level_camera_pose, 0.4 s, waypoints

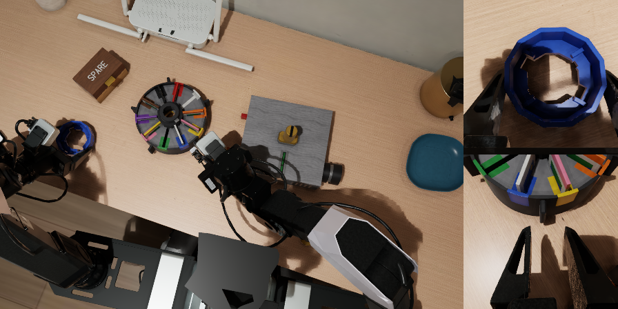R -53 870 202, -52 61 59, 75 0 66, 28. L -358 904 239, 45 63 63, 81 0 -59, 79. Camera 929, 0 98 22, 100 0 0
R487717301448561559575500566028 L410726310545563563581500441079

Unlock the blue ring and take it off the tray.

L411730309546564562581499441038
